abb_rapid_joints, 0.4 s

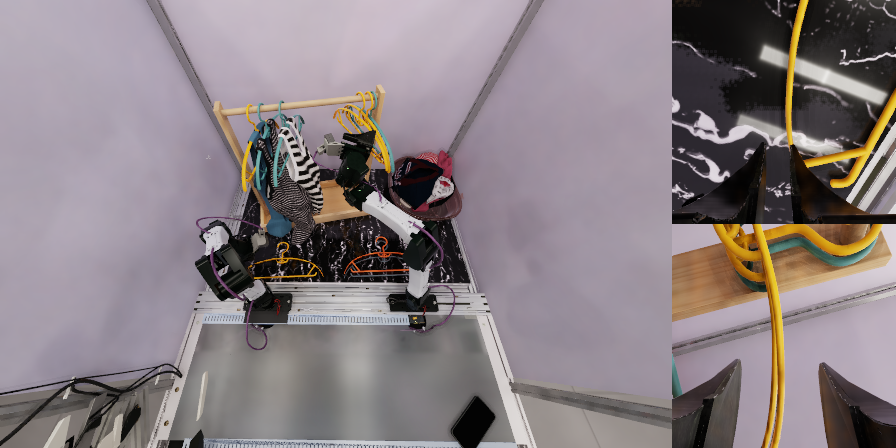R joints 44 109 106 25 59 -100, 453 -98 480, 94 -28 20, -24 -12 96, 44. L joints 36 81 50 -67 26 107, 183 393 63, 16 -42 -89, -93 -36 1, 16. Camera -180 12 952, 52 1 -86, 1 -100 -1
T_ROB_R: MoveAbsJ [43.6,108.8,105.8,25.0,59.0,-99.8], vmax, fine, tool0;
T_ROB_R: g_MoveTo 44.0;
T_ROB_L: MoveAbsJ [36.3,80.8,49.5,-67.4,25.6,107.5], vmax, fine, tool0;
T_ROB_L: g_MoveTo 15.9;

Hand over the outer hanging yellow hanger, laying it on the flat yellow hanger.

T_ROB_R: g_MoveTo 0.0;
T_ROB_L: g_MoveTo 16.0;
